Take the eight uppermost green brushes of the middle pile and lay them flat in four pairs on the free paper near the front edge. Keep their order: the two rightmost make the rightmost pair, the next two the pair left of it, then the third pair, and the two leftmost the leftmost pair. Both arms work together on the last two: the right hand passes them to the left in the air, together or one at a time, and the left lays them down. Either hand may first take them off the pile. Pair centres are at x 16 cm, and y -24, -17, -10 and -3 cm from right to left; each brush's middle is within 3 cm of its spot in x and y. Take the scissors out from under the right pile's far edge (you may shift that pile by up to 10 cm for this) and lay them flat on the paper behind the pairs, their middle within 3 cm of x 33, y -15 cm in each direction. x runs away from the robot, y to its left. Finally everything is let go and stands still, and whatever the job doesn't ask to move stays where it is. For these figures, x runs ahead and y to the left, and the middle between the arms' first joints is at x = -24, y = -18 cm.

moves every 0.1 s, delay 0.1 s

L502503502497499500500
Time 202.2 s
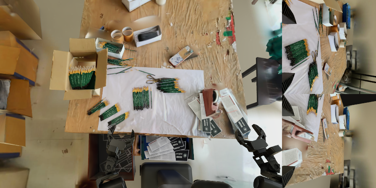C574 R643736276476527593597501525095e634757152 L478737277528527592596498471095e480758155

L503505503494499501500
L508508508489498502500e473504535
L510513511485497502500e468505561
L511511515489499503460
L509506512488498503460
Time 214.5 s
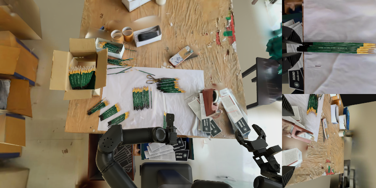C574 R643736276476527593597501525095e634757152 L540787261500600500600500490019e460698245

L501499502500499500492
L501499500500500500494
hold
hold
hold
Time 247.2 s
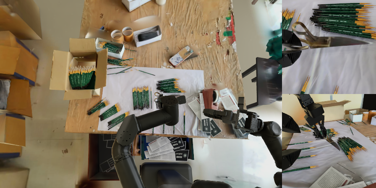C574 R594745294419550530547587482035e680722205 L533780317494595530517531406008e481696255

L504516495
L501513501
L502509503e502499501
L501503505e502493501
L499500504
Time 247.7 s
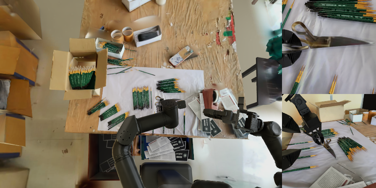C574 R594745294419550530547587482035e680722205 L534786315495595530517531406008e481700255

L499500503
L499500503
L499500502
L499500502
L498500502
L498500502
L499500502
L499500502
L499500502
L498500502
L498500502
L499500502
L499500502
L498499502500500500514
L498498502500500500508
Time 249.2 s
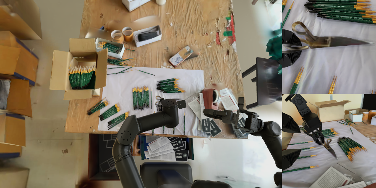C574 R594745294419550530547587482035e680722205 L534786315495595531516531406009e481699255

L499499502500500500505
L499499500
L499497500
L499494499
L499486497e498485500
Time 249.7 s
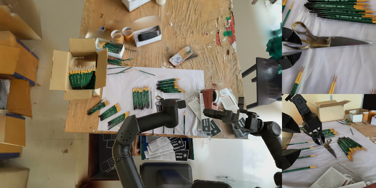C574 R594745294419550530547587482035e680722205 L534786314495595530516530406015e481697255

L498477497e496479500
L496466497
L493461493
L495461493
L495464494
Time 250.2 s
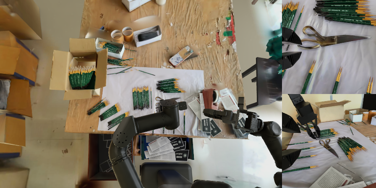C574 R594745294419550530547587482035e680722205 L532773309494595529516530406015e477689254

L496474496e493475496
L497481499e497475496
L496487505
L498493505
L500497503
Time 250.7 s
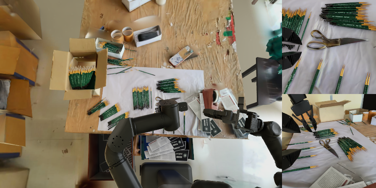C574 R594745294419550530547587482035e680722205 L530766306494595530516530406015e475682253

L500497503
L500497503
L500497503
L500497503
L500497503
L500498502
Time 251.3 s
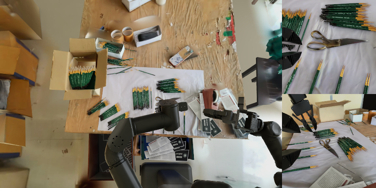C574 R594745294419550530547587482035e680722205 L530766307494595530516531406015e475682253

hold
hold
hold
hold
hold
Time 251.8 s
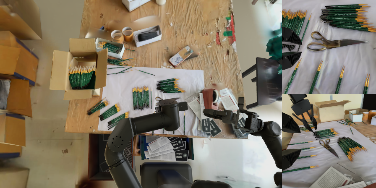C574 R594745294419550530547587482035e680722205 L530765307494595531516531406015e475682253

hold
hold
hold
hold
hold
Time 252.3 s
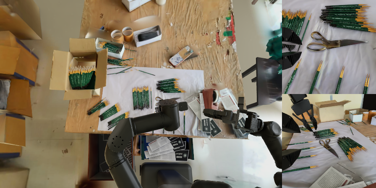C574 R594745294419550530547587482035e680722205 L530765307494595531516531406015e475682253

hold
hold
hold
hold
hold
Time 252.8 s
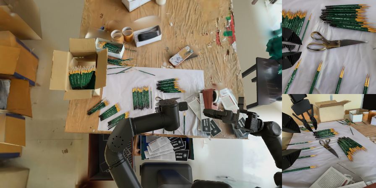C574 R594745294419550530547587482035e680722205 L530765307494595531516531406015e475682253

done
